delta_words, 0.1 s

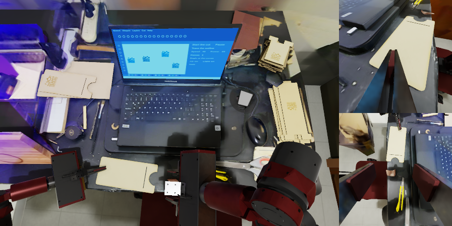R -24 527 -43, -49 87 3, 5 0 100, 60. L -282 700 -6, 77 58 26, 31 0 -95, 0. Camera 717, -6 96 27, 100 6 0

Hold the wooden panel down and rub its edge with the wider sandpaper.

R right 0 open 1 L down 3 tipaway 0
